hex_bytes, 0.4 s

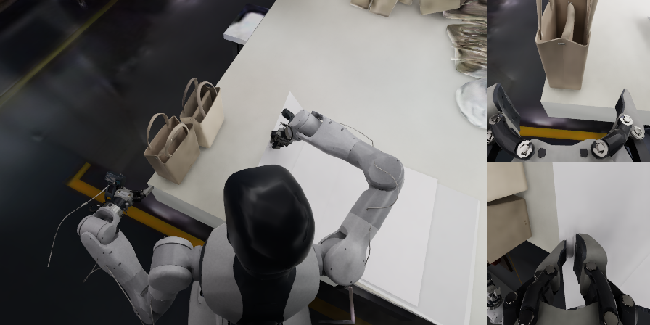R 116 1058 680, -44 86 27, 81 51 -30, 8. L -423 1021 481, 34 28 90, 94 -2 -35, 126. Camera 1285, -1 88 48, 100 1 0

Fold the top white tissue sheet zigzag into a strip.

8843F6561AFF832818FFF800800800800800800000
